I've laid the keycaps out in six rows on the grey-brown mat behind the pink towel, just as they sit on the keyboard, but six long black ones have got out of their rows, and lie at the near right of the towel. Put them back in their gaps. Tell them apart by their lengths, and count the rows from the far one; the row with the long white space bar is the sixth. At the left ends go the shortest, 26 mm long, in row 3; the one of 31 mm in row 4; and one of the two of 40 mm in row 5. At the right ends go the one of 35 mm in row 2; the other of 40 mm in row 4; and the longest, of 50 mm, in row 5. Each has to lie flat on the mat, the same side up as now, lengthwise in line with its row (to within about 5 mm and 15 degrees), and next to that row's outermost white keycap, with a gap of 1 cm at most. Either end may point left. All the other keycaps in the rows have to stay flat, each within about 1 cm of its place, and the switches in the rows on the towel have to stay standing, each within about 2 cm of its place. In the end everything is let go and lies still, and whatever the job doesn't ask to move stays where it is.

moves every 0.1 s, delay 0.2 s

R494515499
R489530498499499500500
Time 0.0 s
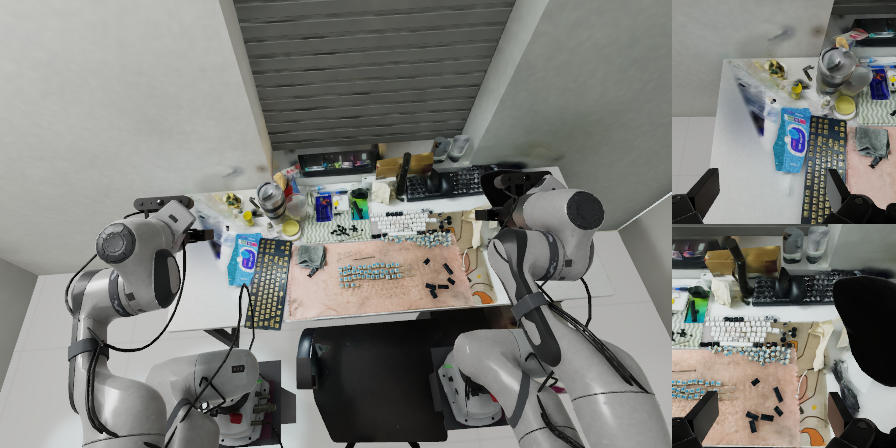C561 R607723377497587549600501506088e602678225 L402721364496588548600501505088e427678215

R479555496495498499460
R472573494492497499460
R468585492487495499460
R468590491483493498460
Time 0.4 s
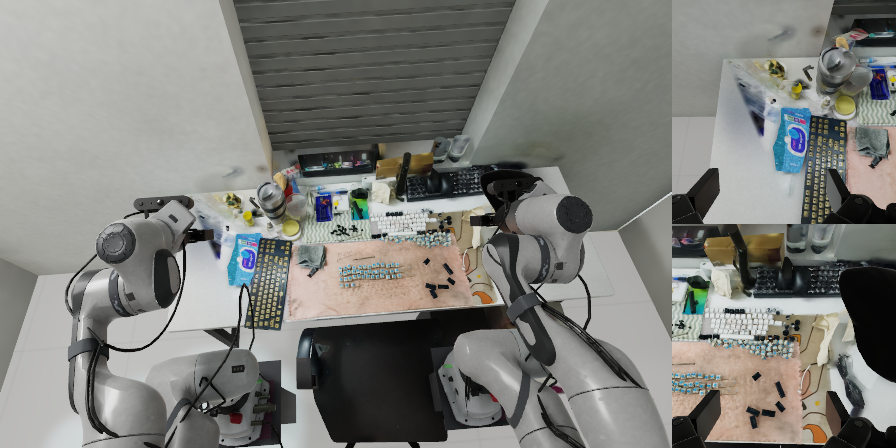C561 R604733376496589545600500508080e603677226 L402721364496588548600501505088e427678215

R470591490479491497465
R472591489476489496474
R475591488475488495484
R477593488476487495493
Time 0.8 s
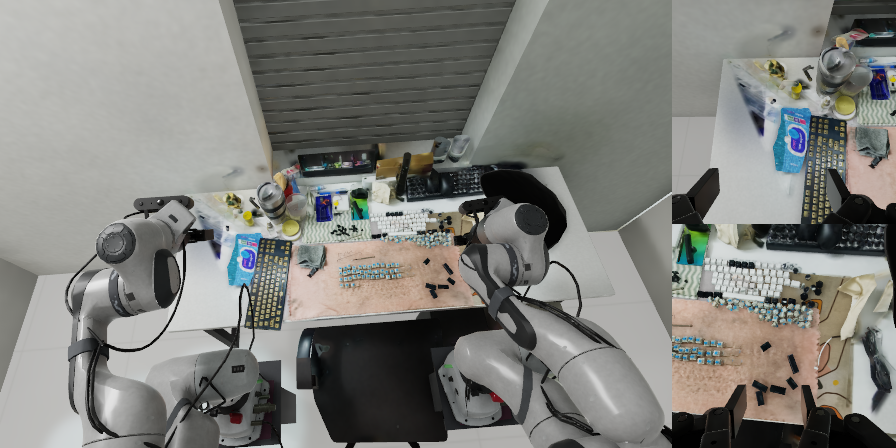C561 R595762370496597526599500517039e605666240 L402721364496588548600501505088e427678215

R481594486480486495500
R484594484484486496500
R488593481490488497500
R491593478494490499500
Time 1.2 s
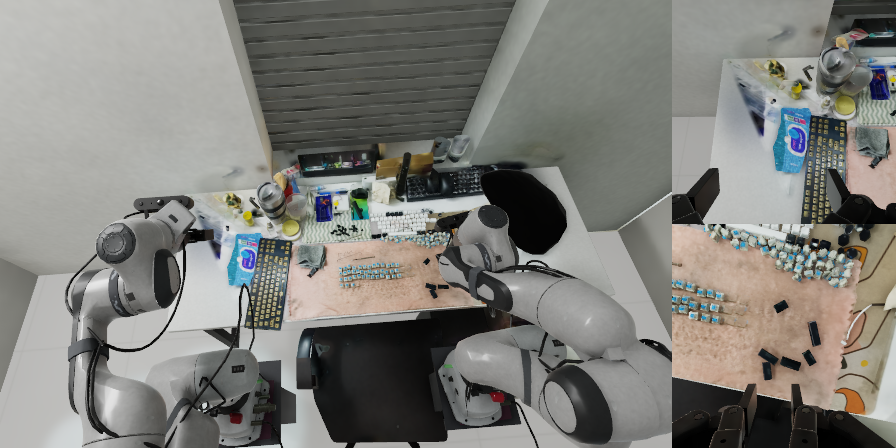C561 R589789364499600505596500529032e604653268 L402721364496588548600501505088e427678215

R495580477496493499500
R498568478497496500500
R499549485498497500500
R500535491
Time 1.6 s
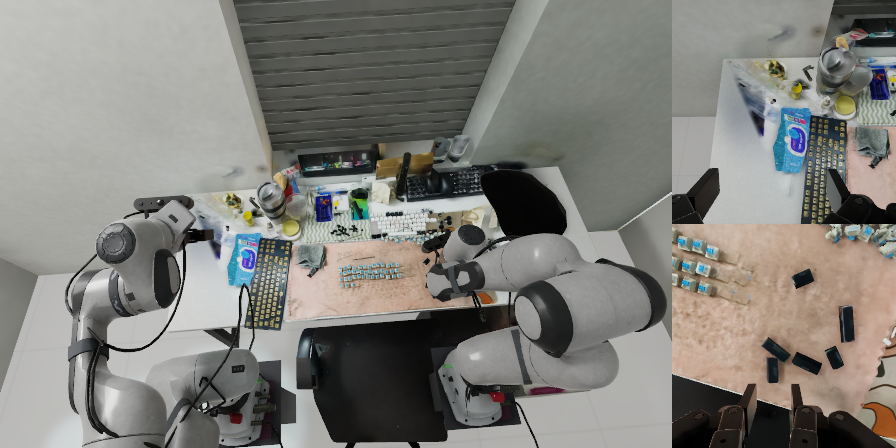C561 R587811358500600500593500536032e599650294 L402721364496588548600501505088e427678215

R499522495
R499514499
R500508503
R501505504
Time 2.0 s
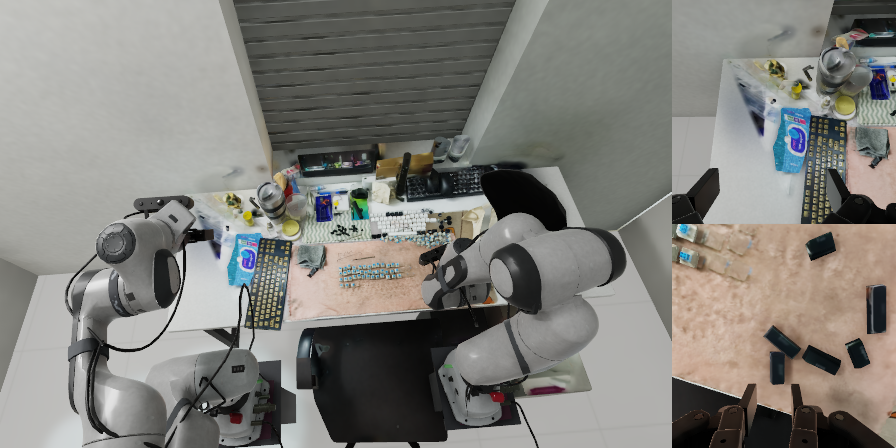C561 R587822353500600498593501538032e595654312 L402721364496588548600501505088e427678215

R502502505
R501501505
R501500506
R501499506
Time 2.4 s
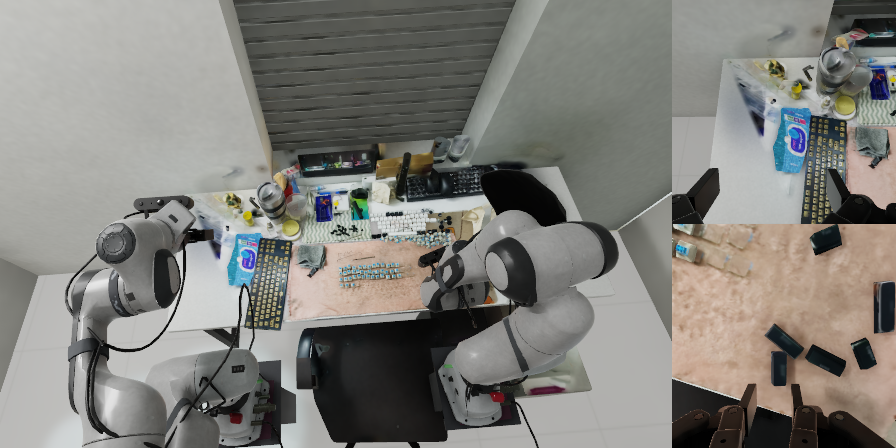C561 R587824352500600498593501538032e594655315 L402721364496588548600501505088e427678215

R501499506
R501499505
R501499504
R500500503
